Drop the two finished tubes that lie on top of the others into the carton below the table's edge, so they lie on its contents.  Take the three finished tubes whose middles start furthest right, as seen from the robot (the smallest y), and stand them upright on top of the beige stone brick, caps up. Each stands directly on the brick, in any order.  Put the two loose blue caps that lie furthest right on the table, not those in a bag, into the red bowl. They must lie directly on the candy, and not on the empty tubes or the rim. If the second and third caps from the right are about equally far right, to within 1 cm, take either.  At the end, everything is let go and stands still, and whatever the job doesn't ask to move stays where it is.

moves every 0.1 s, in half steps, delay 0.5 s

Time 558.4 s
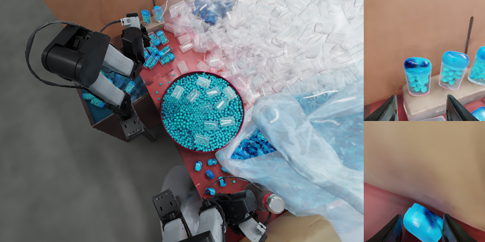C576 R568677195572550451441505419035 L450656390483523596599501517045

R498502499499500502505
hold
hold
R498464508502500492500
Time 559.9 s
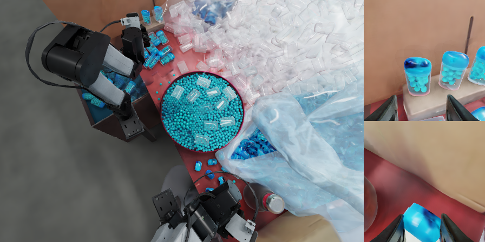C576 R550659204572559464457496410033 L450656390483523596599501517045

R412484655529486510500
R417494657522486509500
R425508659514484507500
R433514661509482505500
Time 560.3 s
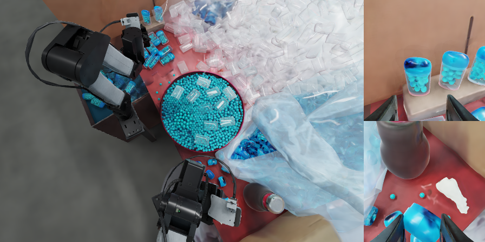C576 R534648224573568489485501401033 L450656390483523596599501517045

R437518661504482500500
R440522660500480500500
R443528646496478498500
R448532633493476496500
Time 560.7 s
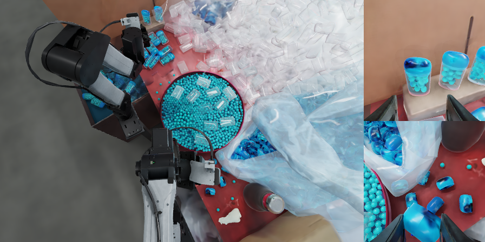C576 R520647249571571501498504400033 L450656390483523596599501517045

R463540585495480497500
R477546544497486496500
R486536518501492498500
R487534507500494500500
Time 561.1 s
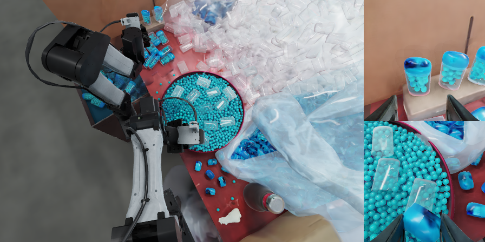C576 R511653274570571506507502400033 L450656390483523596599501517045

R489522503
R490512502
R489506503
R490508502
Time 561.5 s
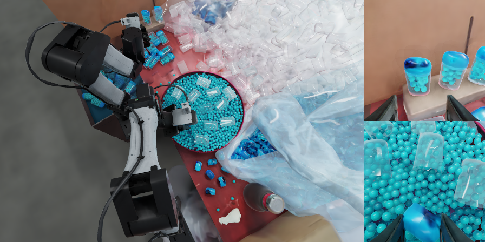C576 R507662287570571508514498401033 L450656390483523596599501517045

R490506502
R490506502
R490506502
R490506502
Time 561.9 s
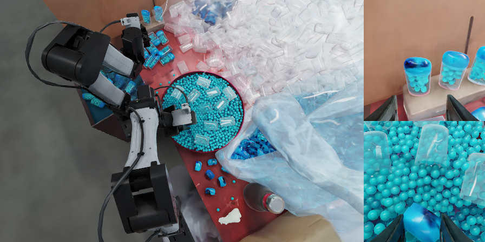C576 R507664288570571509515498401033 L450656390483523596599501517045

R494504499
R496504500
R498504499
hold
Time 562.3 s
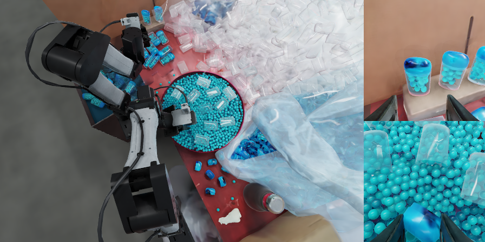C576 R507665288570571510515498401033 L450656390483523596599501517045

hold
hold
hold
R498502499499500502516
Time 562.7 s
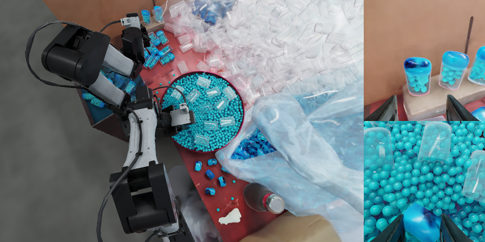C576 R506665288570571510516498401033 L450656390483523596599501517045

R498502499499500502516
R500500500500500500510
R501494503
R503492504
R504492502
R501460507507500499500
R500428513511500501500
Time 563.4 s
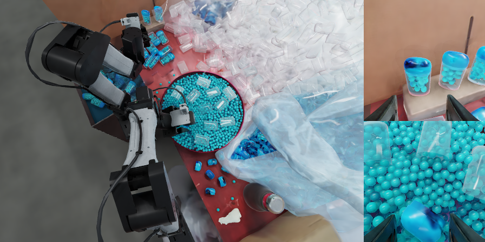C576 R505666288569572509516497401048 L450656390483523596599501517045

R509416482507502508494
R518410453508502515494
R531434410505504530500
R545470377500508538500
R551498362496512547500
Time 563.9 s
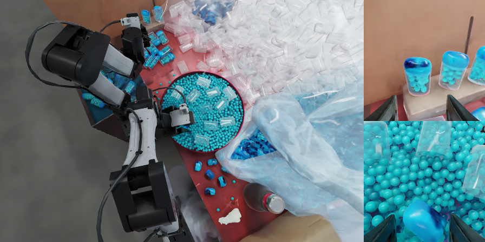C576 R505666287569572508516496401048 L450656390483523596599501517045

R546510362497512555500
R541516368500514561500
R534520372503514564500
R531526374504514567500
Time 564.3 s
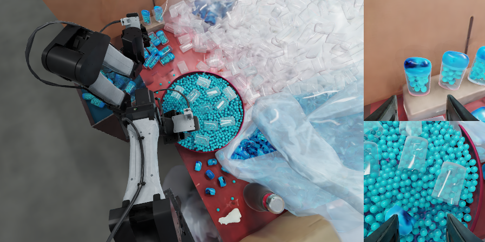C576 R508655277564577509516498401043 L450656390483523596599501517045

R528528375505514570500
R519530393506508564500
R510528415511500557500
R500528457513492536500
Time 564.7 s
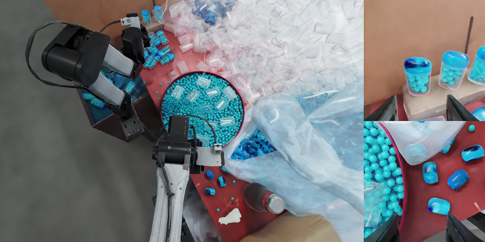C576 R520656253542591500502499400043 L450656390483523596599501517045

R497528485511486519500
R490520502508488511500
R496508503506494505500
R496500503505498503500
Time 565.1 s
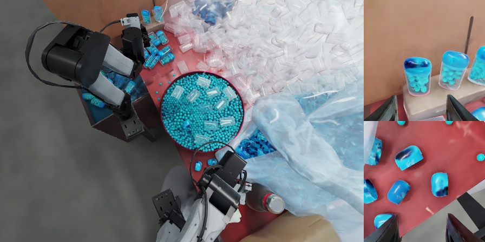C576 R528661230511599495484497401043 L450656390483523596599501517045

hold
hold
R500528500506504505500
R502558496508504506500
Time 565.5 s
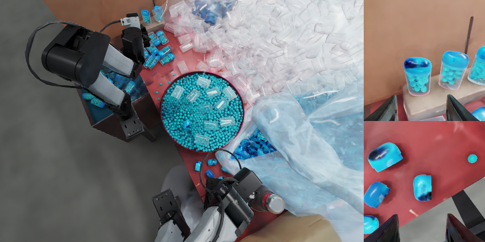C576 R528665226500600497488497401043 L450656390483523596599501517045

R496566495504502506500
R493556496502500505500
R497538501
R499526502
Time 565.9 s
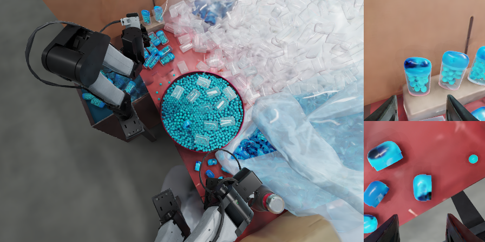C576 R528666226500600498489498401043 L450656390483523596599501517045

R499516502
R500510500
R500506500
hold
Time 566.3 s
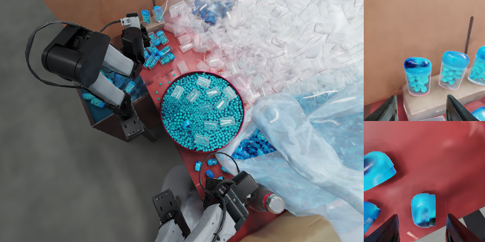C576 R529676226499600501488500401043 L450656390483523596599501517045

hold
hold
hold
hold
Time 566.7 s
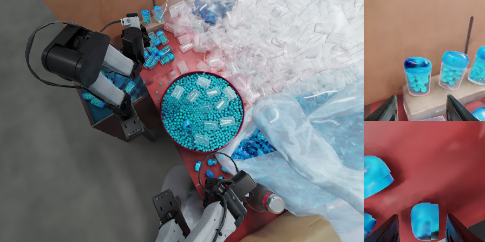C576 R529679226498600501488500401043 L450656390483523596599501517045

hold
hold
R500500500500500500495
R498500499500500500495
R500500500500500500490
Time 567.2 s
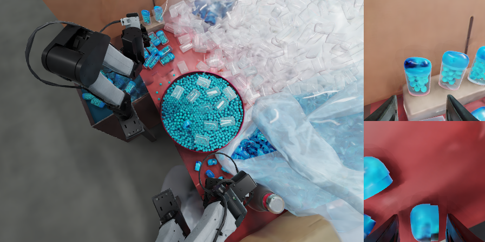C576 R529679226498600501488500401043 L450656390483523596599501517045

R500500500501500498490
R500498500501500498490
R500498500500500500490
R502498501501500498490
R502498501501500498490
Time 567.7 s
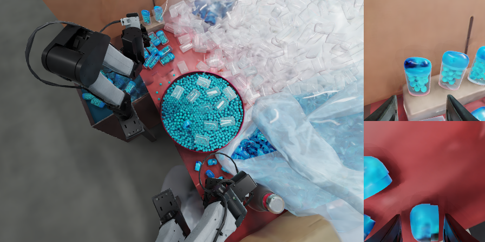C576 R529679226497600501488501401037 L450656390483523596599501517045

R502496501501500498490
R502498501501500498495
R502498501500500500495
R512466511505500496495
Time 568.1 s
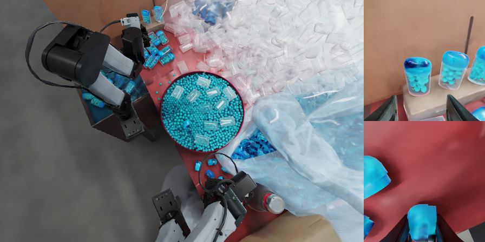C576 R529680226497600501488501401022 L450656390483523596599501517045

R524434519507500490505
R515408541510500489500
R500400561509498491500
R463414594507498499500
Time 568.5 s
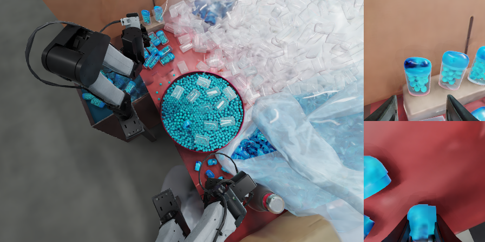C576 R529680226497600501488501401021 L450656390483523596599501517045

R444428622507500504500
R431438638506506505500
R425446641505512507500
R422450642504516506500
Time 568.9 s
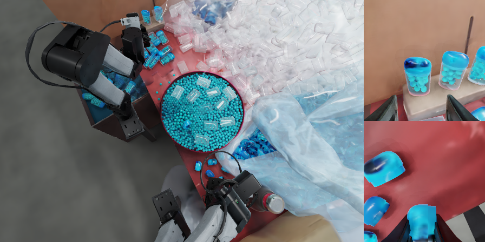C576 R529671228499600502489502401021 L450656390483523596599501517045

R422452642504518506500
R424464643502518505500
R426472644500518504500
R438496643498522499500
